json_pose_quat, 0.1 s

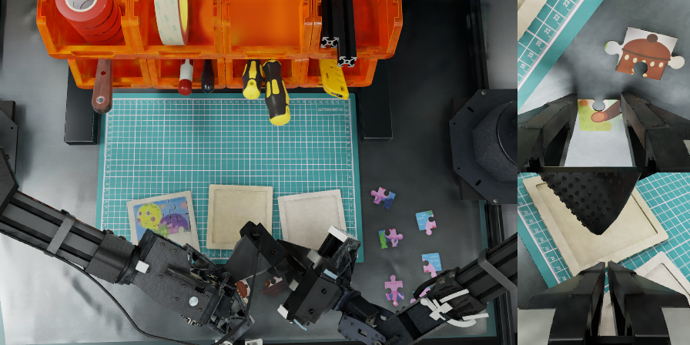R -166 -73 51, 58 61 -53, 80 -53 27, 0. L -231 43 12, 0 1 -100, -78 -63 -1, 28. Camera -186 -10 790, 19 -3 -98, -2 -100 3
{"right": {"position": [-0.166, -0.073, 0.051], "rotation": [0.115, -0.737, -0.472, -0.469], "gripper": 0.000}, "left": {"position": [-0.231, 0.043, 0.012], "rotation": [0.005, -0.903, 0.429, 0.002], "gripper": 0.028}}

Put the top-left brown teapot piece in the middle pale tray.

{"left": {"position": [-0.228, 0.043, 0.022], "rotation": [0.006, -0.898, 0.440, 0.002], "gripper": 0.024}}
